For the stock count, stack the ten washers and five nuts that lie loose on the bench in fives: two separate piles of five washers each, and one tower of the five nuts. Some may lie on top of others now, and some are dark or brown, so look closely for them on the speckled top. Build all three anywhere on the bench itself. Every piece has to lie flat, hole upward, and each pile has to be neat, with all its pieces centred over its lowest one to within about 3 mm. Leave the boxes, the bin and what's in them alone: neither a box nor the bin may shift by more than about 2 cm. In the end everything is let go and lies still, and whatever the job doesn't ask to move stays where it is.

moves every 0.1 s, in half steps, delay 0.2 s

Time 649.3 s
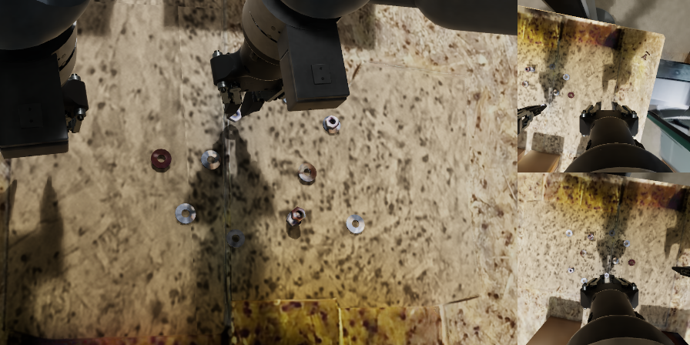C566 R539671329501600502402501482013e620559312 L487667314500600500402500479032e430544262

R568488392497498500490e551446482
R557488407e541456483
R538492437e525472489
R515496471e509488495
R502498493
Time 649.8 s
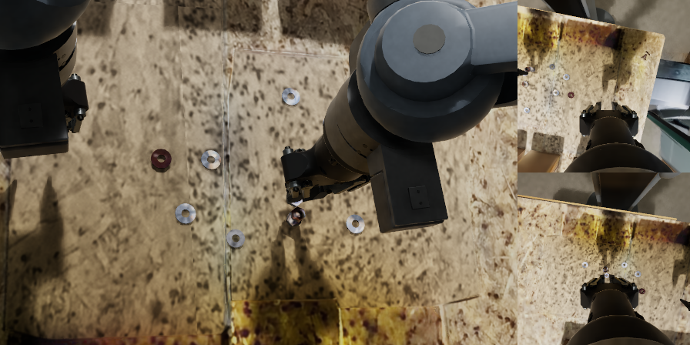C566 R554668305501600501402501481013e631546308 L487667314500600500402500479032e430544262

hold
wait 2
R498504501
R498506501
R500506500
R500506500
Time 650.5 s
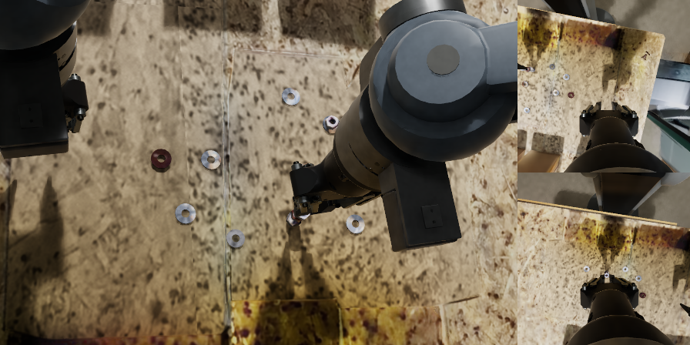C566 R555668303501600501402501481013e632545308 L487667314500600500402500479032e430544262

R498506501
R498506501
R498506501
R500504500
R500504500
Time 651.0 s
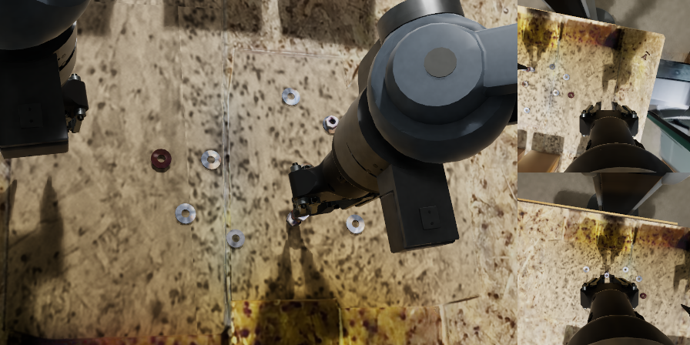C566 R555669303501600501402501481013e632546308 L487667314500600500402500479032e430544262

R498504501
R498504501500500500514
R501504502500502500514
R501502502500502500511
hold
R500478500
R500458500
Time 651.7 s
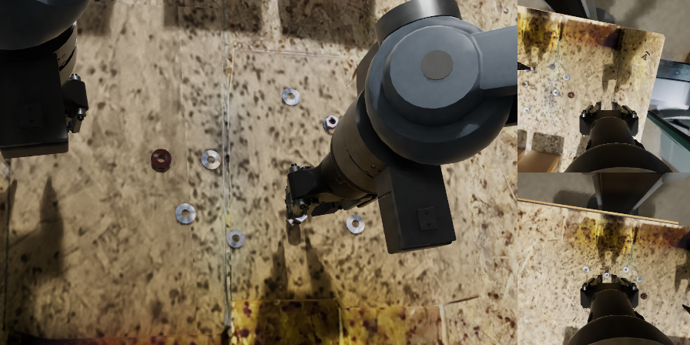C566 R555669303501600501402501481025e632546308 L487667314500600500402500479032e430544262

R500466503
R500488500
R503498497
R503498497
R503498497
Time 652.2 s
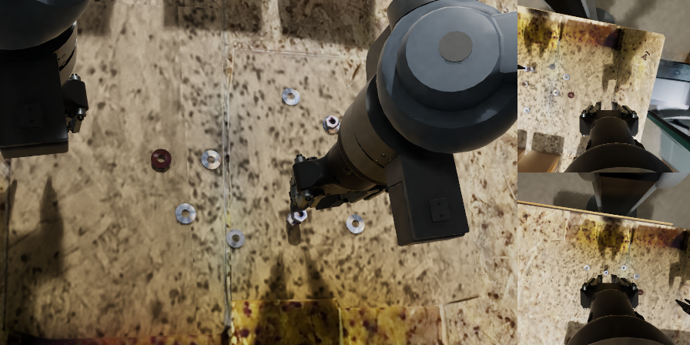C566 R555664303500600501402500482025e633543307 L487667314500600500402500479032e430544262

R503498497
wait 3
R500504516500498500500e500498500
R505516554501492502500e500494500
R516530600504488505500e499490498
R536534626503488503500e499488498
R554530628502488499500e499488498
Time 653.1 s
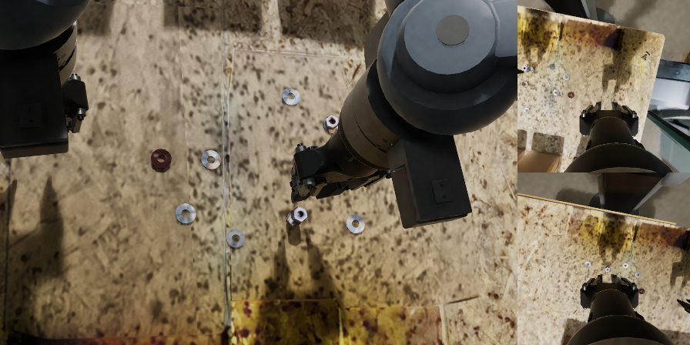C566 R556666309499600501403499477025e633543307 L487667314500600500402500479032e430544262

R561520612502492496500e496490498
R547512571499496496500e497492500
R521504532e497498500
R502502511
hold
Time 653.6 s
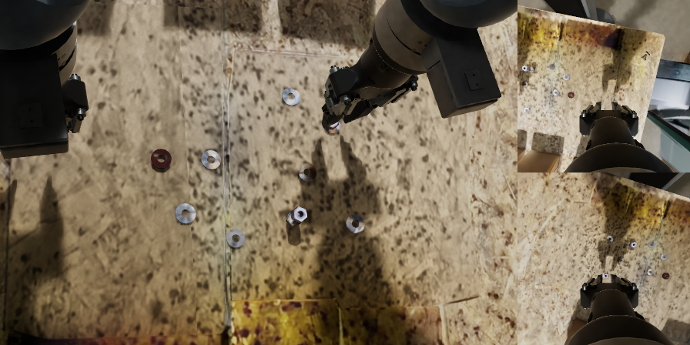C566 R567672332501600500405501468025e633540306 L487667314500600500402500479032e430544262

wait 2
L515502502e508500512
L555504502e526500538
L606508497502500499500e551502567
L647512480e574506587
L666516452e592512595
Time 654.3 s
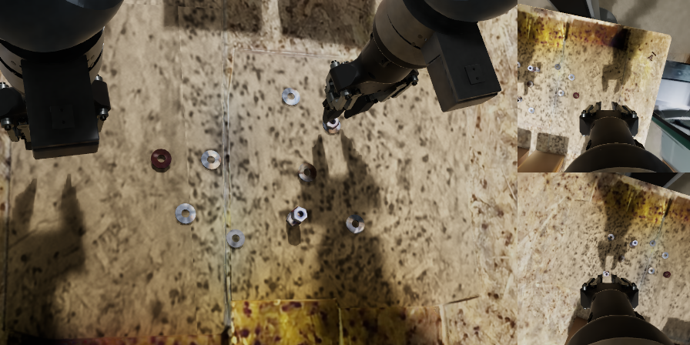C566 R567672333501600500405501468025e633540307 L495668315500600501402500478032e435544268

L665518430e599518591
L644516418e596522576
L610510422496504501500e580520555
L566506445e550514533
L526502478e519506513
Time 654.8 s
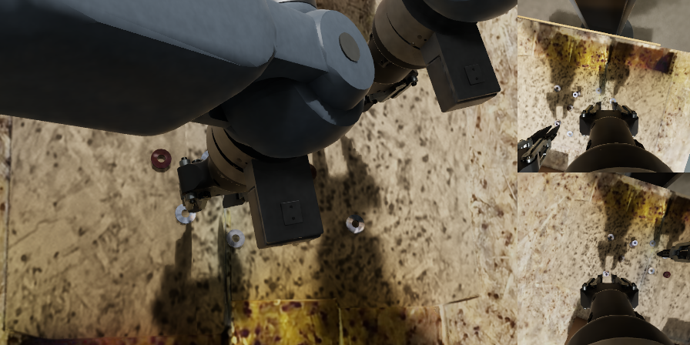C566 R567672333501600500405501468025e633540307 L533671302501600501402501478032e456547288

L502500493
hold
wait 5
R500504500 L498510501
R500508500 L498520501
R500514500 L498522501
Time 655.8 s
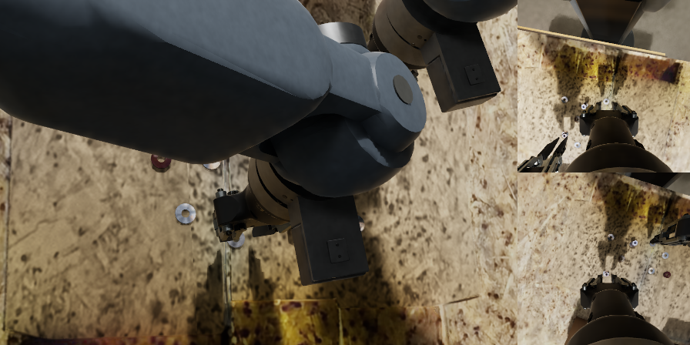C566 R567672333501600500405501468025e633540307 L539672297500600500402500479032e462549292

R500514500 L501516502
R500510500503500500481 L501510502500500500477
R500504503503500500481 L501506502500500500477
R499500498500500500488e490486501 L501504502500500500484
R499498498498500501493e487484501 L501502502500500500491
